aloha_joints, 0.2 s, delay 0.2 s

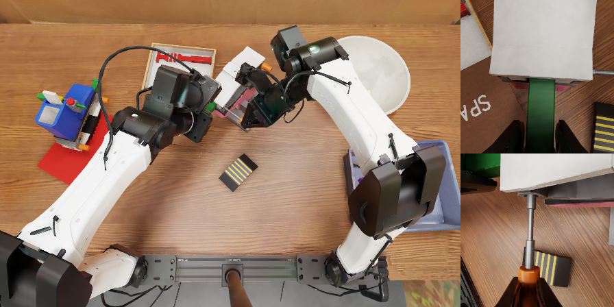R joints 20 112 100 -74 -35 -24, 331 -24 188, -13 56 -81, 68 -55 -49, 13. L joints -22 85 64 -34 8 10, 349 78 184, 47 -36 -81, -58 -81 2, 19. Camera 55 23 816, 30 -1 -95, 0 -100 1
[-0.385, 1.481, 1.122, -0.599, 0.144, 0.177, 0.20, 0.352, 1.950, 1.737, -1.289, -0.619, -0.419, 0.13]

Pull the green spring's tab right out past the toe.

[-0.385, 1.483, 1.110, -0.615, 0.133, 0.174, 0.00, 0.363, 1.980, 1.782, -1.294, -0.626, -0.406, 0.00]
